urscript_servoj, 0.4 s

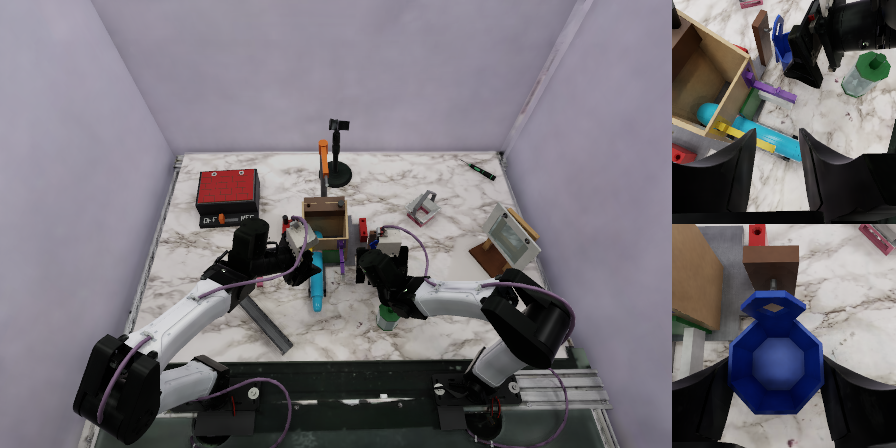R joints 49 91 38 14 39 28, 310 -91 62, 86 3 -51, 3 -100 0, 75. L joints -27 67 38 1 34 16, 265 78 165, 40 -83 -39, -90 -43 0, 41. Camera -158 45 954, 56 -2 -83, -2 -100 2
servoj([0.8477, 1.5851, 0.6566, 0.2368, 0.6834, 0.4844]) # right
rq_move(36) # right
servoj([-0.4696, 1.1715, 0.6676, 0.0200, 0.6007, 0.2840]) # left
rq_move(136) # left

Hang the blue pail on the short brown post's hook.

servoj([0.8108, 1.6278, 0.6891, 0.2669, 0.6544, 0.4509]) # right
rq_move(154) # right
rq_move(133) # left
